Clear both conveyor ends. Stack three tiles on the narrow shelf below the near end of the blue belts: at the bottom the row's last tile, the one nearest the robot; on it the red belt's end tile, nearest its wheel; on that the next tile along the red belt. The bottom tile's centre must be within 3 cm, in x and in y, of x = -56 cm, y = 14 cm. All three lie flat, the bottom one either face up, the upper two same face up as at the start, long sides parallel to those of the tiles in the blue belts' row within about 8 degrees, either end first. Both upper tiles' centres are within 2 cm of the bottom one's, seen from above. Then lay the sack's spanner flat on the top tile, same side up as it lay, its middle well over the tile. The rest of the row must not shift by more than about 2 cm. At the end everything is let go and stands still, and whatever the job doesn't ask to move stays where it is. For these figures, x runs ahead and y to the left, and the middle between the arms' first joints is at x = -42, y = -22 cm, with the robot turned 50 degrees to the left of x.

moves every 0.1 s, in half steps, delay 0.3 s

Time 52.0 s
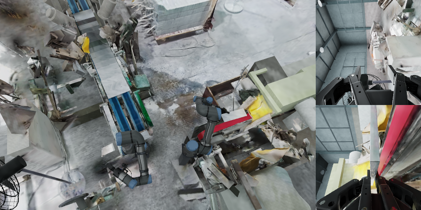C564 R728999496592500461500600500011 L395954333418500557499600499060

R497490631500442500490
R469494664500430500490
R445494677500424500490
R404496676500422500490
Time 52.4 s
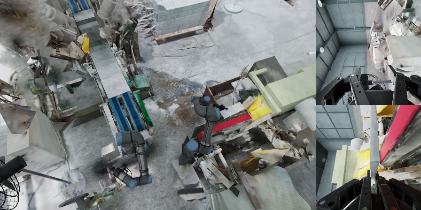C564 R724999510598500482500600500011 L395954333418500557499600499060

R387496663502426500490
R358498642502430500490
R348498630502432500490
R330498607500436500490
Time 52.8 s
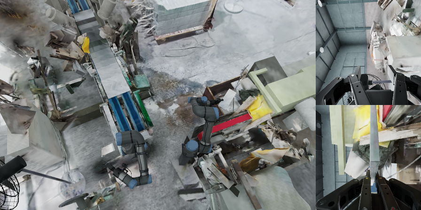C564 R709999544594500534500600499011 L395954333418500557499600499060

R324500594500438500490
R315500574500440500490
R309500563502442502490
R305500543502444502490
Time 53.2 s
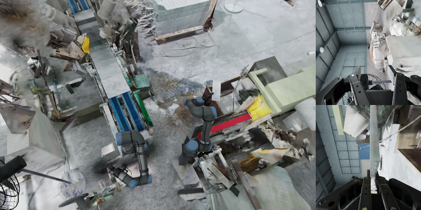C564 R684999563575500566500600499011 L395954333418500557499600499060

R300502532502446502490
R300504512500446500490
R300502501500448500490
R303502484500448500490
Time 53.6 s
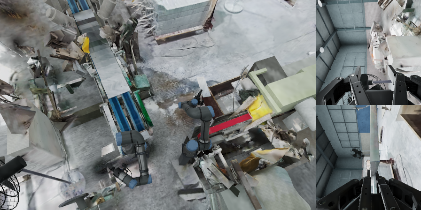C564 R649999574547501588500600499011 L395954333418500557499600499060

R301502477502450502490
R303504460502450502490
R305504449502452502490
R312506433500452500490
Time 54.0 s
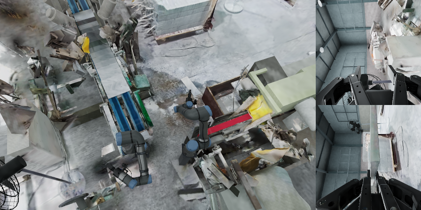C564 R613999573515501599500600499011 L395954333418500557499600499060

R314506425500452500490
R322506411500452500490
R326504402502454502490
R334506390502454502490
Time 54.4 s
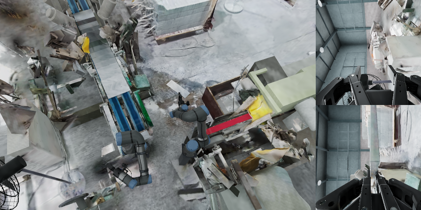C564 R578999563484501599500600499011 L395954333418500557499600499060

R338506383502454502490
R350508370500454500490
R357508363500454500490
R369508352500454500490
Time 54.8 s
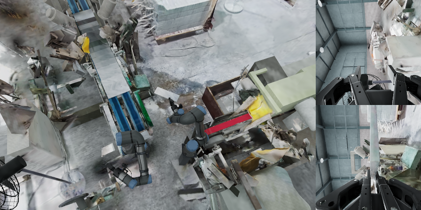C564 R547999545456501590500600499011 L395954333418500557499600499060

R373508345500454502490
R388508336500454502490
R395510330500456502490
R409510323502456502490
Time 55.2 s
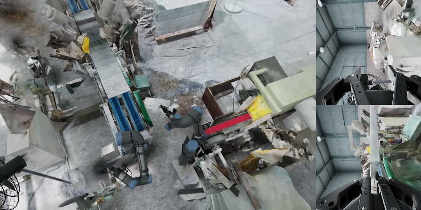C564 R521999519432501573501600499011 L395954333418500557499600499060

R417512319500456502490
R436510321500456502490
R447510325500458500490
R463508353500466500490
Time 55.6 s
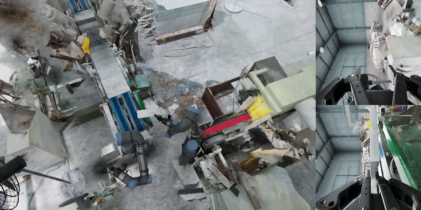C564 R501999483412501548500600500011 L395954333418500557499600499060

R468508378500472502490
R480504423500482502490
R486502446500486502490
R495500477
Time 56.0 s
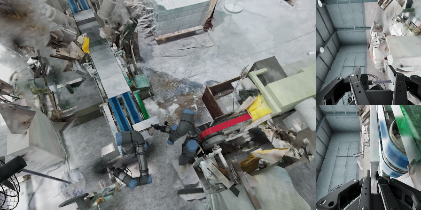C564 R494999458404501529501600500011 L395954333418500557499600499060

R498498488
hold
hold
R488500492
